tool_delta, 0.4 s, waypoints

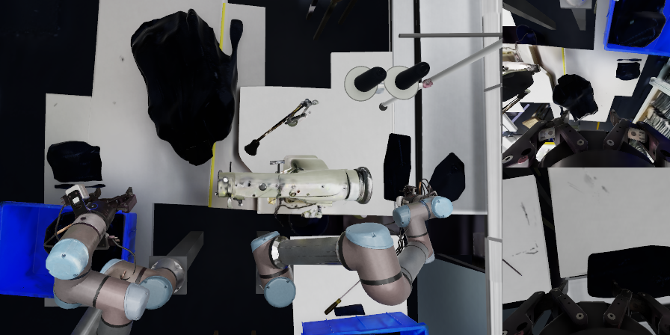R 722 1452 -95, 0 100 1, 16 -1 99, 88. L -385 968 -28, -1 87 49, -100 -1 -1, 87. Camera 1485, 2 100 4, 100 -2 0

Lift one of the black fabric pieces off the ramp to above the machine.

R502500505500500499456
